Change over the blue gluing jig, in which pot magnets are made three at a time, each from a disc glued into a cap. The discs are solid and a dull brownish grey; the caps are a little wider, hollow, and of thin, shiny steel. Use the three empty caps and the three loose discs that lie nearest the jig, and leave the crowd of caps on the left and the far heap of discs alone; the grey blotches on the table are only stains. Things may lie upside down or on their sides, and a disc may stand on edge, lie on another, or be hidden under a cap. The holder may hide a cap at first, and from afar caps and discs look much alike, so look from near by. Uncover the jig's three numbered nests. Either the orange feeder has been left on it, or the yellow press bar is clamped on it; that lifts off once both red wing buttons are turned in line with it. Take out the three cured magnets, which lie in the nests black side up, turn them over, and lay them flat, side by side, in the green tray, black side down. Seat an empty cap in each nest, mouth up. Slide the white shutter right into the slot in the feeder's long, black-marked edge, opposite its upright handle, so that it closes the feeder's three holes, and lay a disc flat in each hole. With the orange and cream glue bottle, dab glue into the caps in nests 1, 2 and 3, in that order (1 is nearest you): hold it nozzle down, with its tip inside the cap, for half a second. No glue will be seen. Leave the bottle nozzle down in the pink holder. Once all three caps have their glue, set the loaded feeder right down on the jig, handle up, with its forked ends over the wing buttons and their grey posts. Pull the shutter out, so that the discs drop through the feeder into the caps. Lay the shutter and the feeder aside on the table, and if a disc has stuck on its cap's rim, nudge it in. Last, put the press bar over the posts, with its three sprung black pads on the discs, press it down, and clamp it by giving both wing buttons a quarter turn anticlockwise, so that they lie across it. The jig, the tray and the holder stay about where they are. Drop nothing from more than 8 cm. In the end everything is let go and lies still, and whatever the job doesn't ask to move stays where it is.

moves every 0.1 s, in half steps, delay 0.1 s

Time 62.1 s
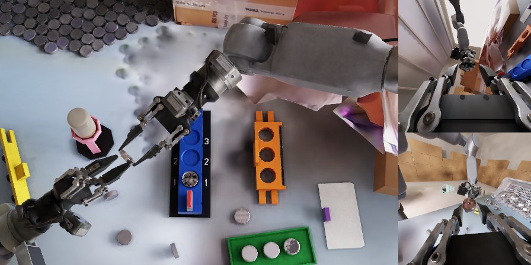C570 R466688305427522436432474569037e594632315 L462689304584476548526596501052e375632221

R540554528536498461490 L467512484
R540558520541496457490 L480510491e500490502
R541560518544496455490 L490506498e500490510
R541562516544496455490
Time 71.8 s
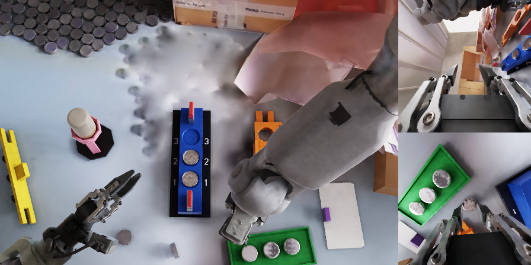C570 R523749287500600499412501548037e574602316 L470697300573484566510599513052e375634219

R479430511487502513490 L527506490501494502500
R457424516469506525490 L510502492
R441422541461512534490
R433426546456512539490 Le504490528
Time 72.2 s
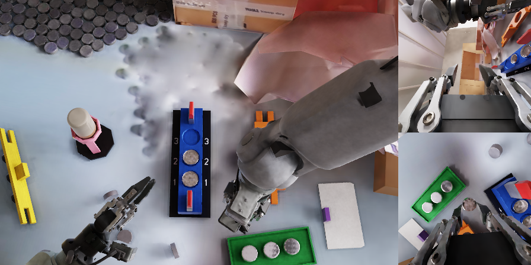C570 R517736286489598482413499549037e583593311 L475698298570484569508599515052e376635226

R434428552455514541490 Le505488532
R433432548453514540490e548544499
R436434544453514540490e522554510
R438436545454512538490
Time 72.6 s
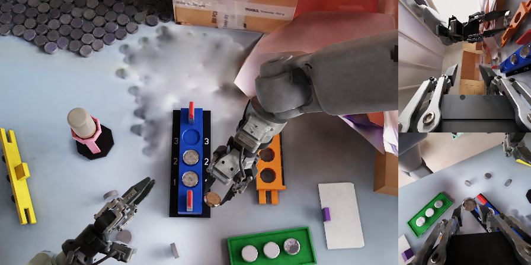C570 R501718293457574448419493558037e597601310 L475698298570484570508599514052e377634230

R438438543452512538490
R436438542452512538490 Le504494517
R442444537454510536490 Le504494517
R441446533457510535490e493618513
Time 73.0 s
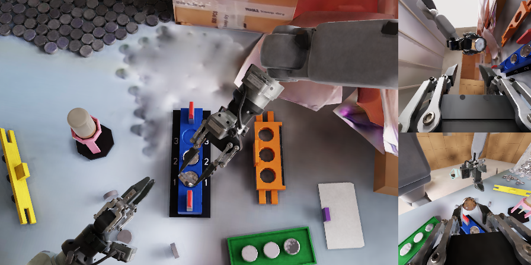C570 R490704299438542433425494566037e597614313 L475698298570484570508599514052e377633231

R457466525469508525490e499602504
R470476515479506518490
R487488509490502508490
R495498503
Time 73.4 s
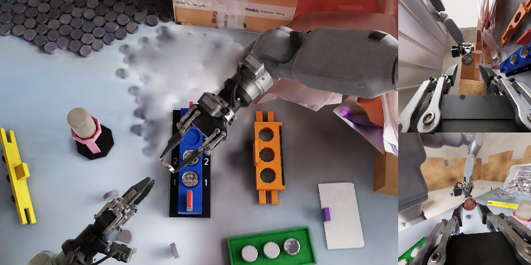C570 R482697303431517430429496570037e596630315 L475698298570484570508599514052e377633232

hold
hold
hold
L511498513
L523494524
